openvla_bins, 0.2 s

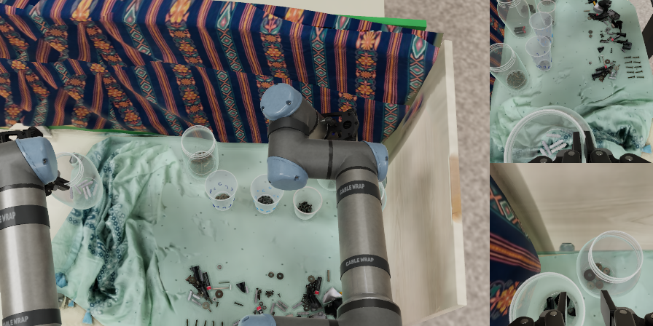R 227 -5 1357, 52 36 77, -8 92 -38, 35. L -359 42 1167, 52 36 78, -8 92 -38, 7. Camera 1459, 0 -38 -92

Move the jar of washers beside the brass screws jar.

149 152 117 128 128 128 104 128 128 128 128 128 128 0
